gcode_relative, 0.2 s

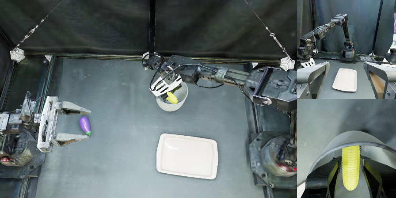R 227 -70 64, 1 3 -100, 65 -76 -1, 26. L 13 174 302, 3 -100 1, -100 -3 7, 65. Camera -228 -2 987, 43 1 -90, 4 -100 1

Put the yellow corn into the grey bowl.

T1 G91 G1 X0.3 Y0.2 Z-6.8 A0.0 B0.0 C0.0 S20.9
